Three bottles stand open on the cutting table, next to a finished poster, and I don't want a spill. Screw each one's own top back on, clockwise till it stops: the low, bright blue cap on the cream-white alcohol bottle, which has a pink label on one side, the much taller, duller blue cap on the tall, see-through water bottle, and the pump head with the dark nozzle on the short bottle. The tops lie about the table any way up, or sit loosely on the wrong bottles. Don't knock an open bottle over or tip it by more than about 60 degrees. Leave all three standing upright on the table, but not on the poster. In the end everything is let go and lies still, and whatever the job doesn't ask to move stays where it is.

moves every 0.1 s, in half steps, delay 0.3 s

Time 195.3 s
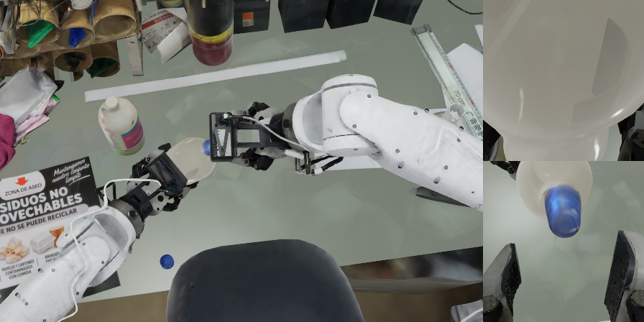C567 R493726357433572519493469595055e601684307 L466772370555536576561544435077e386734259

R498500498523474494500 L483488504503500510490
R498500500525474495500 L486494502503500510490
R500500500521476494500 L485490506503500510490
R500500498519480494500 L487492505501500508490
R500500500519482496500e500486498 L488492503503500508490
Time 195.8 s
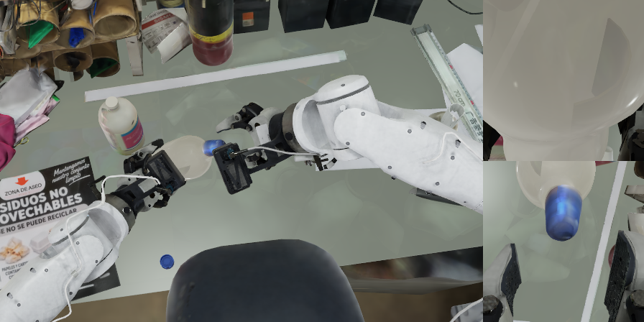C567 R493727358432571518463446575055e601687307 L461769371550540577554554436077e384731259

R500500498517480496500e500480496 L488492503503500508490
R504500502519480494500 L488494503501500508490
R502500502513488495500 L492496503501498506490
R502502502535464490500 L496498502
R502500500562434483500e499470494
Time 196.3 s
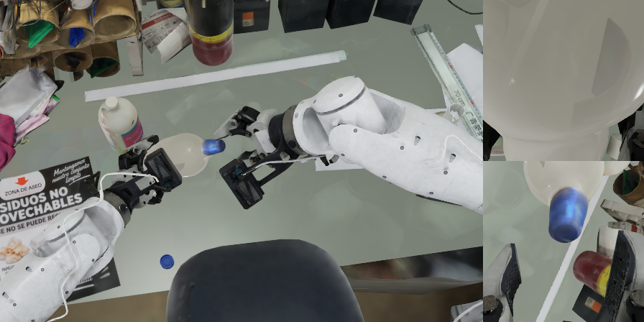C567 R494727358432571517448436556055e601686307 L458767372548542577550559437077e383729259

R502504496577416476500e499456492
R506504497584410471500e497454492
R507508495586406469500
R508508497586408471500
R510506501577418474500
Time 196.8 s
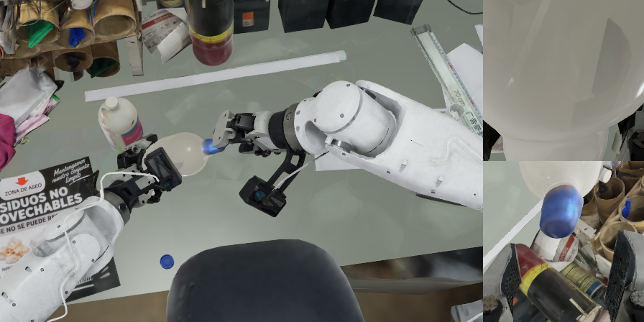C567 R493726360431570519429429502055e602683306 L458766372546542578550560438077e383729259

R506502503573424478500
R504502502542458486500
R504502502511492495500
hold
hold
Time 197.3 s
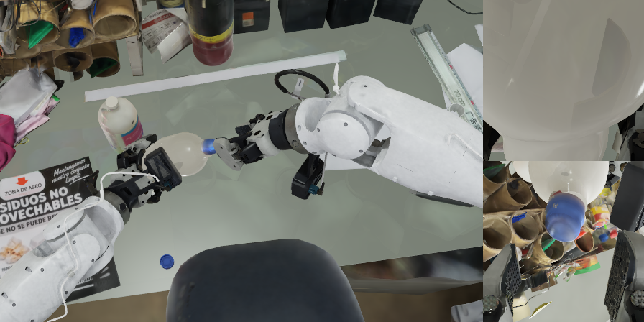C567 R493726361433572517451474417055e601676305 L458766372546542578550560438077e383729259

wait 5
R486514502
R473524505
R479526504
R485522504498500500494
R485520504500500500494
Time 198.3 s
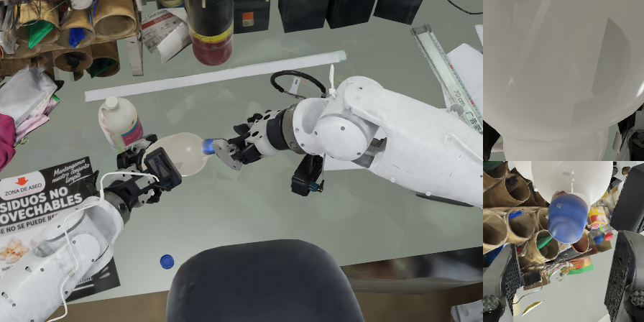C567 R492727362433572518452477415055e600676305 L458766372546542578550560438077e383729259

R485518504500500500494
R488516503
R492512503
R496508502498500500488
R500504502500500500494
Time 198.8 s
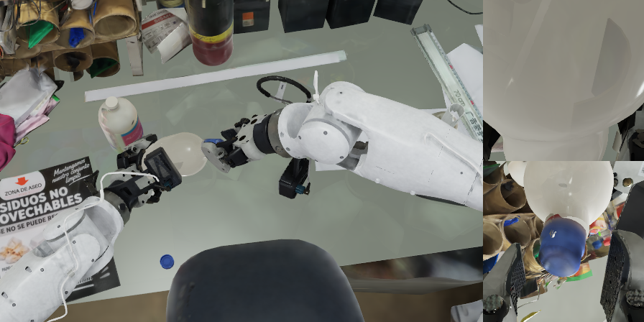C567 R488732362433572518452477415049e596677308 L458766372546542578550560438077e383729259

R500502502500500500488
R500502500500500500488
R500504500498500500489
R500502500498500500493
R500502500498500500494
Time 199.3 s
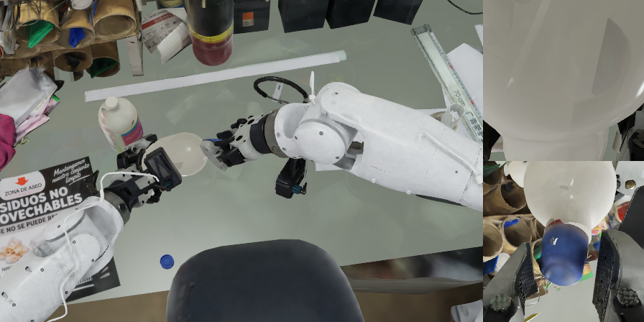C567 R487733363433572518452477415036e595677309 L458766372546542578550561438077e383729259

R500502500500500500494
R496506500500500500504
R492510501
R490512503
R492512501 L504498498
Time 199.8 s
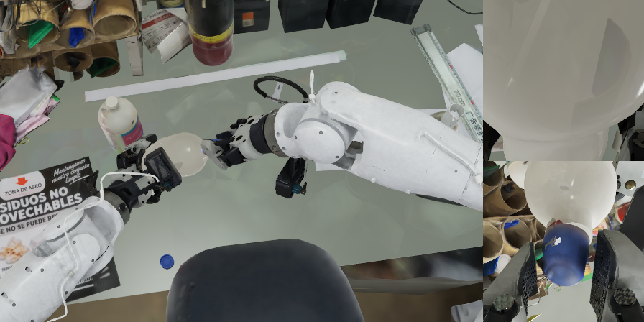C567 R487733363433572518452476415034e595678309 L457766372546543578550561438077e383729259

R496508498473528507500 L508496499
R498506498448554512500 L510494497
R498506496440562516500 L512494497
R498506496440562518500 L512494497
R498506496440564518500 L510494497
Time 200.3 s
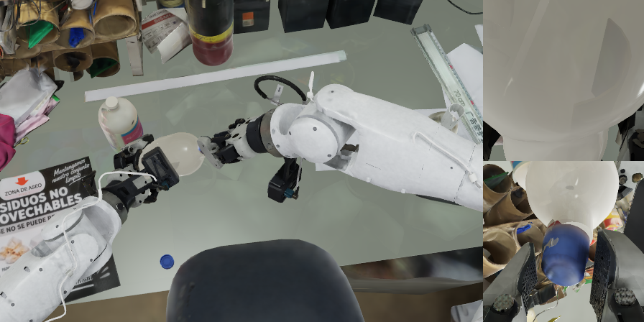C567 R486734364433572518442465427034e594679310 L456767372544543578550561438077e383729259

R498504496440564516500 L510494497
R498504496440562516500 L508496499
R498504498440562518500e501548506 L504498498
R498504498438564517500
R498504498440564518500
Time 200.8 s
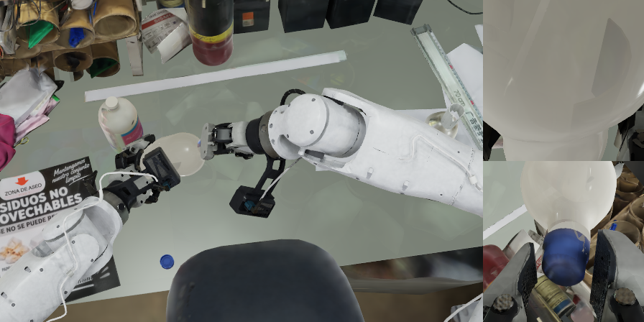C567 R486735362433572518427432499034e595686311 L457767372545543578550561438077e383729259

R498504498440564518500
R498504498438566517500e498492500
R500502498461538510500e498486500
R500502498490510501500
hold
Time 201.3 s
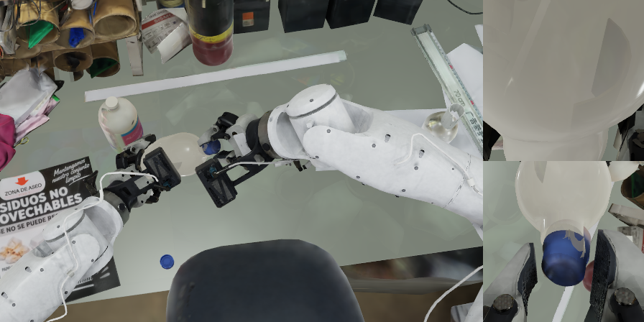C567 R485735360432571519459442571034e595694312 L457767372545543578550561438077e383729259

hold
hold
hold
hold
hold
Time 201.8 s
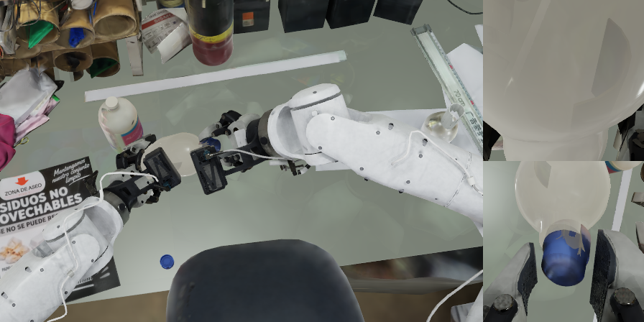C567 R485735360432571518468449580034e595692312 L457766372546543578550561438077e383729259

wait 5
R498504498475524505500
R498504498452550513500
R498504498446558514500
R500502498446556514500
R498502498446556514500
R498500500444558516500e496526504
R498500502446558516500e496532504
R498500502444558516500
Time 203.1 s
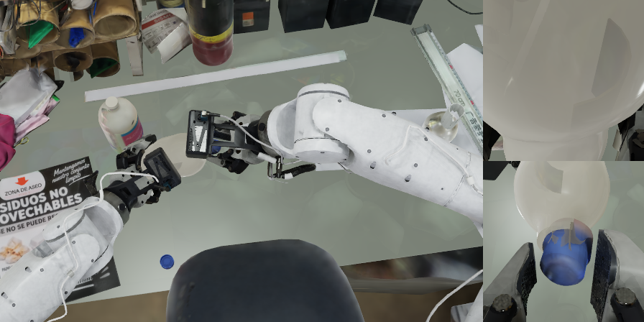C567 R484735359433572519513487598035e594693312 L457766372546543578550561438077e383729259

R498500502444558516500
R500500502446560516500
R504496500469534509500
R508492499492508503500
R506492501
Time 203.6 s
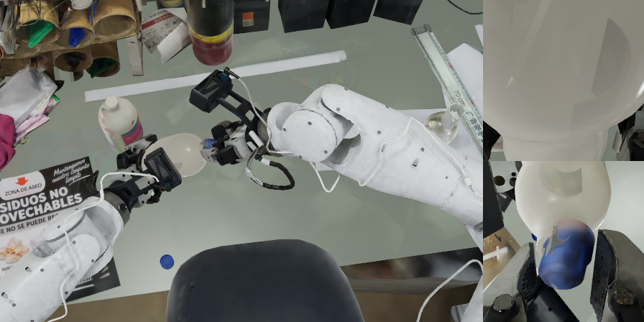C567 R483733359433572518559537571035e594698313 L458766372546542578550561438077e383729259

R504494502 L494502501
R502496502 L494504503
R502496502 L494502503
R502494502 L494502501
R502496502 L494502501
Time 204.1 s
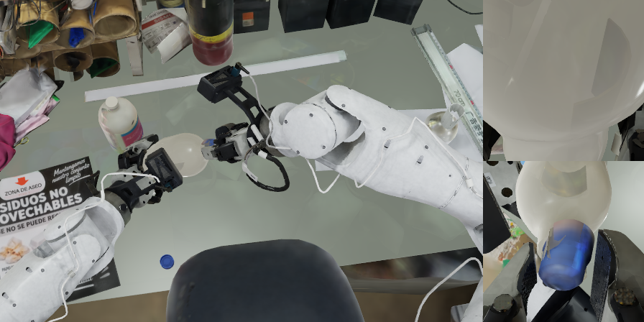C567 R483733359433572518564545562035e594699312 L458766372547542578550561438077e383729259

R502496502 L496502502
R502496502 L496502502
L496502502
L496504502
L496504502
L496504500
L496504500
R500498500500500500522 L496504502
R500500500500500500522 L496504502
R500500500500500500515
R498506498 L511496495
R498506498 L508496497
R498504498 L506498499
R498504498 L504498498
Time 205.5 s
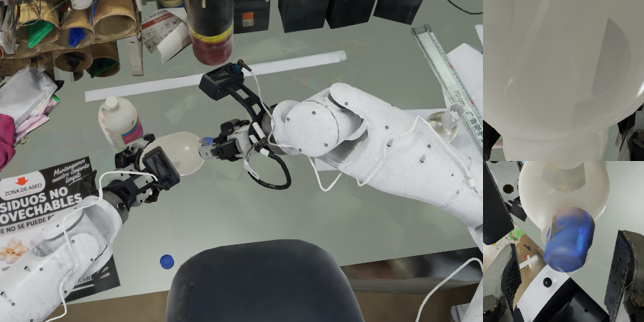C567 R484732360432571519564545562055e595699312 L457767372545543578550561438077e383729259

R517482492
R538462488
R547446491 L518512522497498488490
R543446493 L536522542495494473490
R527464495 L528518535494494477490
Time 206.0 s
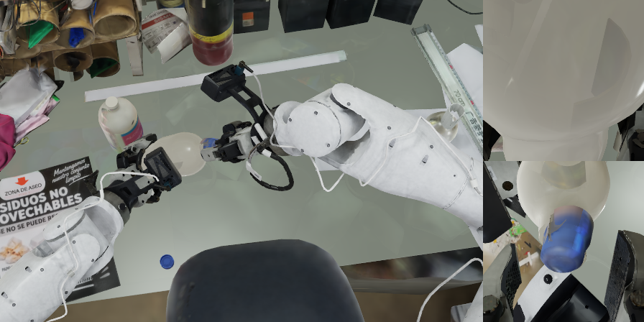C567 R486731358433572518564545562055e596699311 L458766372546542578550561438077e384729260

R510482497 L526518537494494477490
R502494498 L533522548495494471490
R500496498 L530520539496494477490
L528522539494494477490
R500496500 L535522548495492471490
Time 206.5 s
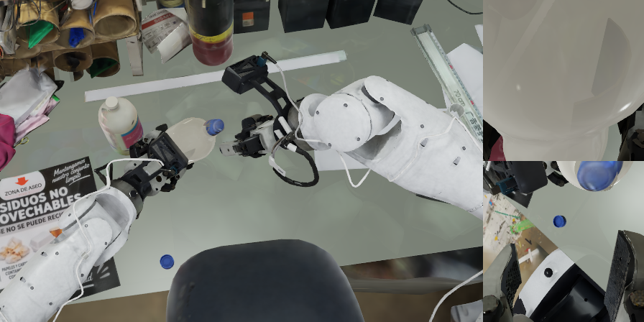C567 R493723357433572518564545562055e601696308 L466770380551536578562547438077e391735265

R500496500 L530518539496494477490e554530520
L530516541497494475490e558526522
L535522550493492469490
L532524538492494477490
L530516539496494477490
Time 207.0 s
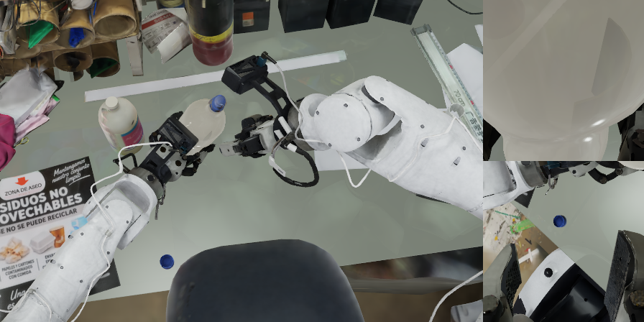C567 R493723357433572518564545562055e601696308 L475776390554527580574530440077e404742271

L527514545497494475490
L530518541494494477490
L515506526497496488490
L510510517499498492490
L508514517499498490490
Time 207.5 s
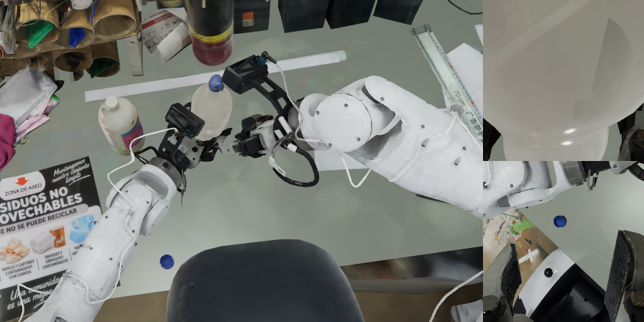C567 R493722357433571518564545562055e601696308 L484782400555519581581509443077e419745278

L510516515499498490490
L508512515499498494490
L507510513498498496490
L505504511500498496490
L501504506
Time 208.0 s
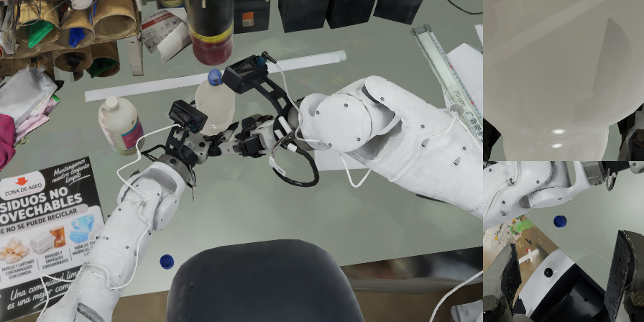C567 R493722357433571518564545562055e601696308 L487786403555515582583501444077e428744282

L500506504
L500506502
L502510502
L500510500
L500510498498502502540
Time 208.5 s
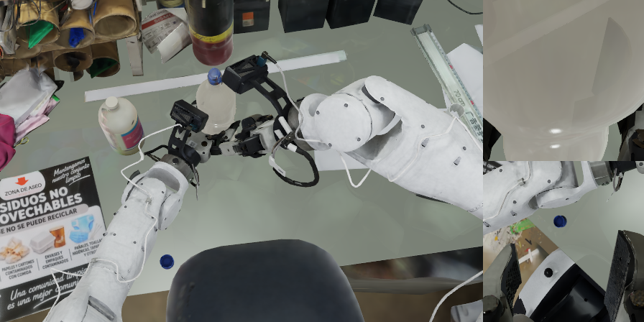C567 R493722357433571518564545562055e601696308 L488788405554514583584499445077e432743284

L498510498498502502540
L498508498498500502535
L500502500500500500515
hold
L498506500
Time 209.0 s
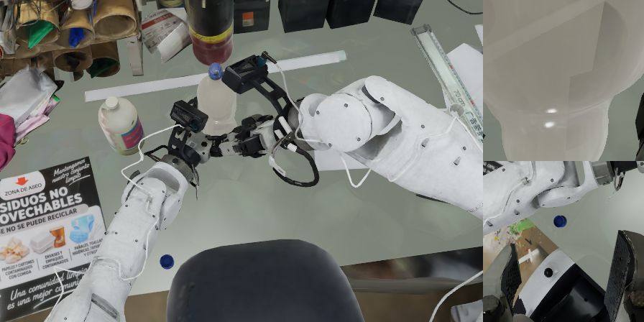C567 R493722357433571518564545562055e601696308 L488789405555514583584499445106e434742285

hold
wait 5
R528514501508506499506
R554528504514512500505
R560538505512512499500
R558542502510510497507
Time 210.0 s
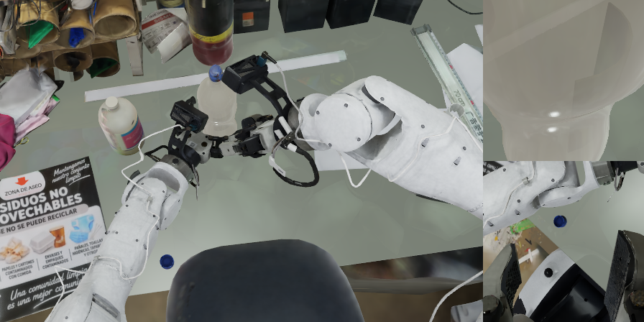C567 R493722357433571520565544562056e602696307 L488789405555514583583499445115e434742285

R562542503514512498506
R566542501514512500500
R564544499514512500507
R566544501514512498507
R564544499512512497500
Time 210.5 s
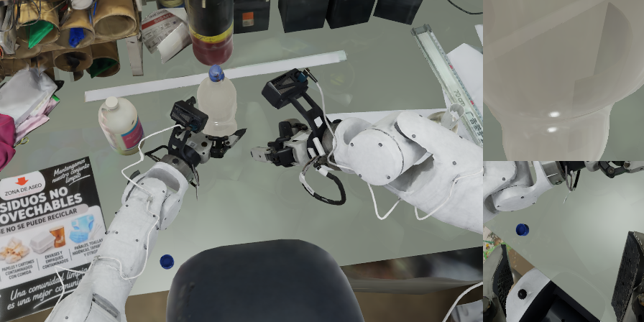C567 R508730359436568536571536560065e614699296 L488789405555514583583499445115e434742285

R564544501512512499506
R566544501514512500506
R566544499512512499500
R564544499512512497507
R566544499514512498506
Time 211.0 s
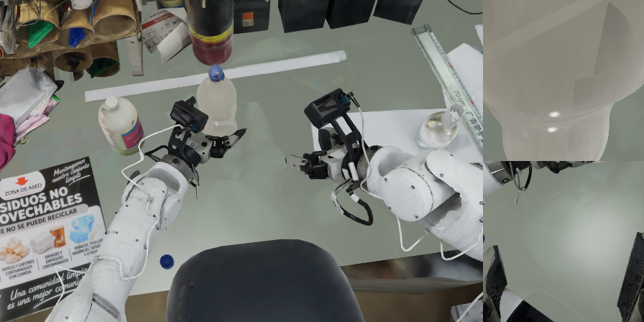C567 R524739360441562552578527556075e624702281 L488789405555514583583499445115e434742285

R564546499512512499500
R566546499512512499507
R566546499512512499506
R567546497512514499500
R566546499512514497507
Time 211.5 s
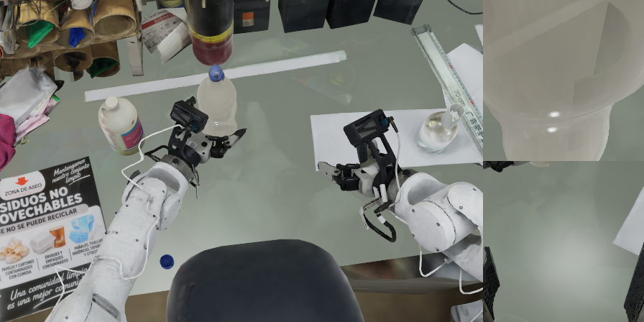C567 R540748361448553566584519551084e629701267 L488789405555514583583499445115e434742285

R566546499512512497507
R566546499512512499500
R568548499512512499506
R568548499512512497506
R568548499512514497500
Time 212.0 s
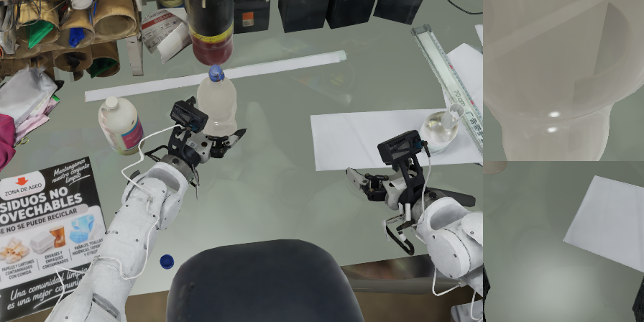C567 R556757362456543579589513543094e631700258 L488789405555514583583499445115e434742285

R568548499512514499507
R568548499512512499506
R564546499512512497500
R564546499512512497507
R564548499512512499506
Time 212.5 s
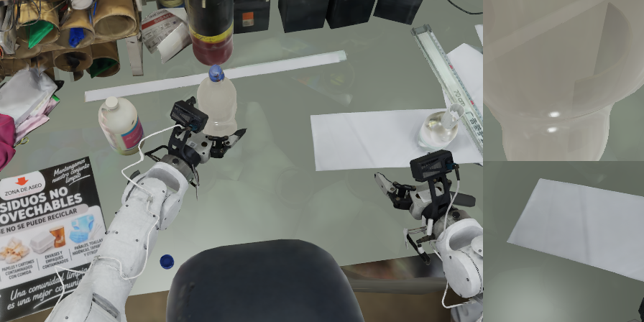C567 R573766364466531589594507533103e631700256 L488789405555514583583499445115e434742285

R564548499510512499500
R565548497510512497507
R564546499512512497506
R563548499512512499500
R555546508510510499500
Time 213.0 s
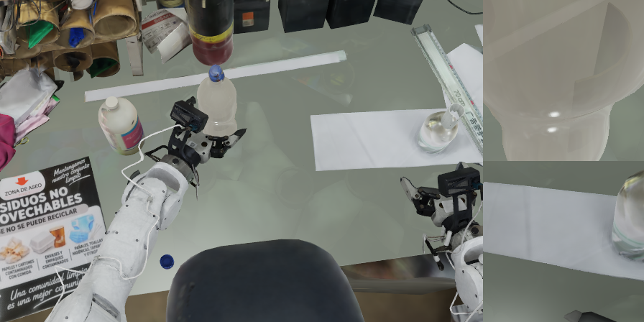C567 R589775365477519595597503523112e630703261 L488789405555514583583499445115e434742285

R544542517508508499500
R534534518508506499500e488540521
R527528513506504499500e489536511
R518522504
R505514511
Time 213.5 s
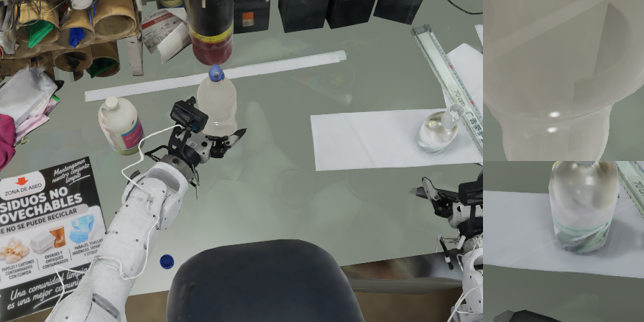C567 R603783368486508599599500514117e628709268 L488789405555514583583499445115e434742285

R498508518
R496506518
R496504518
R496504516
R496504516
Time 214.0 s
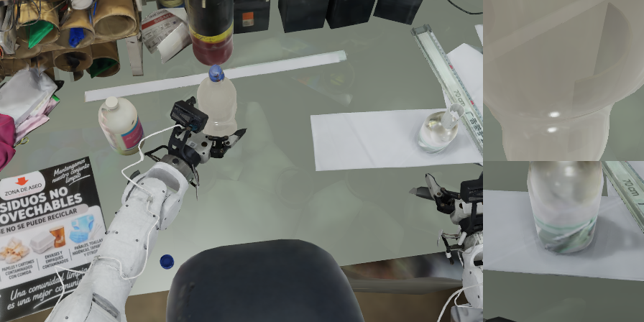C567 R605787371488507599599500512117e626714270 L488789405555514583583499445115e434742285

R496504516
R497502512
R497500506
hold
hold
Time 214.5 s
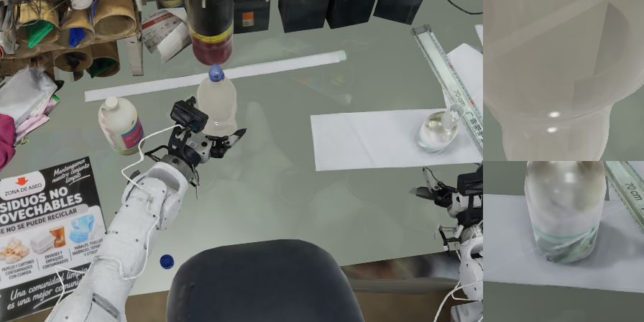C567 R605788375488507599599500512117e625716272 L488789405555514583583499445115e433743285

hold
L485492474
L469486450
L469494456
L471492455
L465484448498502500500
L454488439
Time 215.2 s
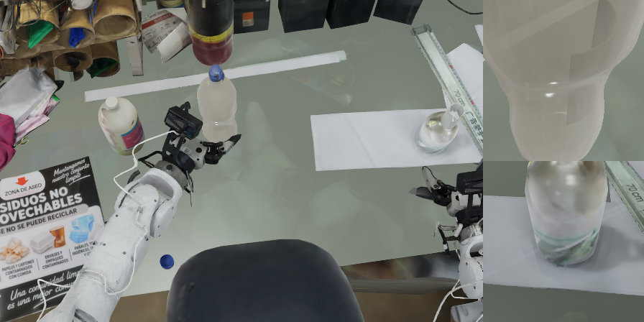C567 R605788375488507599599500512117e625716273 L484787400555514583583500445115e425746279

L468492458
L466490460494506501495
L455486455489512505495
L441482451491514507500
L461488466494510503500e463492470
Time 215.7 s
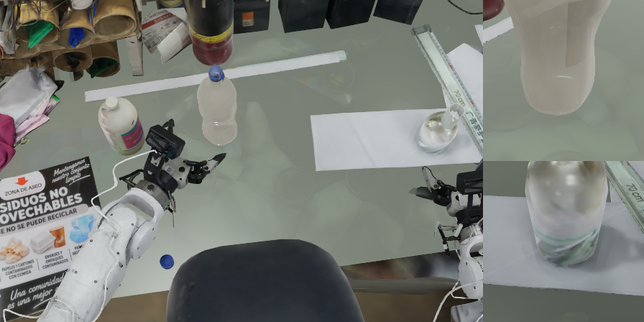C567 R605788375488507599599500512117e625716273 L477784388557515581582499443114e412749268

L461490466494510503484e467492470
L454486457490514503484
L439484453489514507490
L457488469493510505500
L459488467491510505485
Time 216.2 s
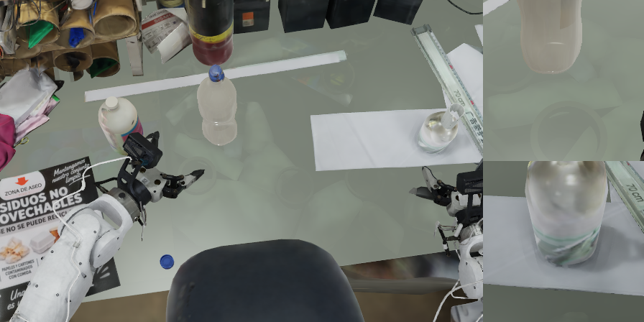C567 R605788375488507599599500512117e625716273 L467781378565523572575497434102e400746260

L454486457489514505485
L440482455489516507489
L459490469493510505500
L459486471493510505488
L454482459489516505489
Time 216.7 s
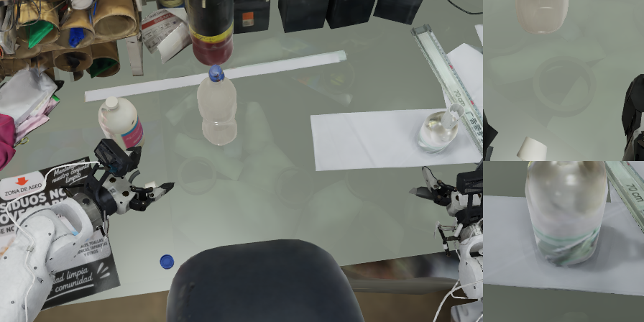C567 R605788375488507599599500512117e625716273 L455777367572532561566493425083e389738255

L453484469493510505493
L477490489462486478500
L496498498427466452500
L498504498412458442500
L498504498408458440500e511518495
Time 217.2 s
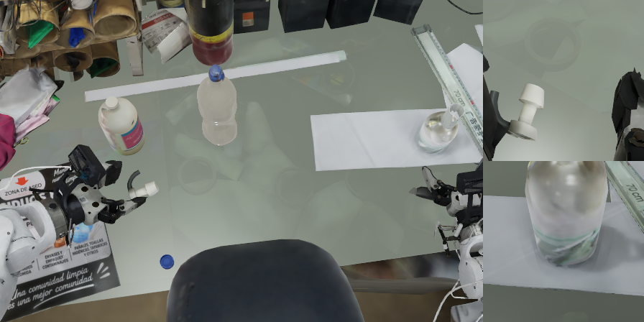C567 R605788375488507599599500512117e625716273 L445774359577538551560485421071e382731252

L498504496410458442500e515524492
L500500498414458442500
L500500496416458443500
L500502498416458443500
L500502498414458442500
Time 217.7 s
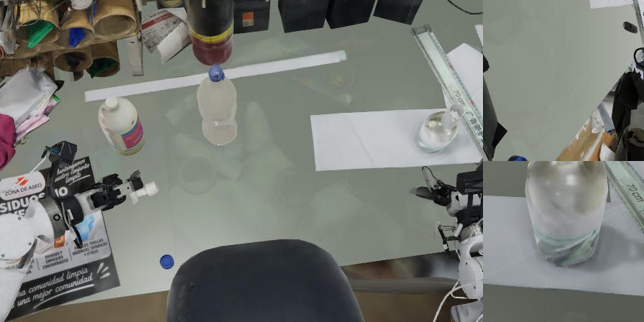C567 R605788375488507599599500512117e625716273 L446772358578538550550414487071e383734251

L500500498414458440500e535544490
L498500498416458443500e548552487
L500498500416456441500
L494510503442470476500
L489524505467488510500
